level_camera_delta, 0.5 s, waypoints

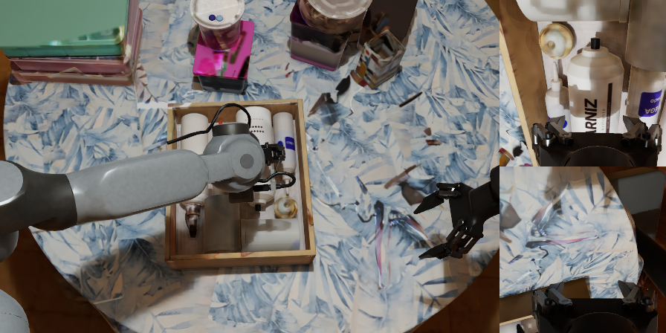R 292 886 236, -51 85 -14, -7 -20 -98, 85. L 11 1008 433, 15 91 39, -98 18 -4, 89. Camera 1066, 0 93 38, 100 0 0

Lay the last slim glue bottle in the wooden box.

R500500500500500500501 L483402487500500500499
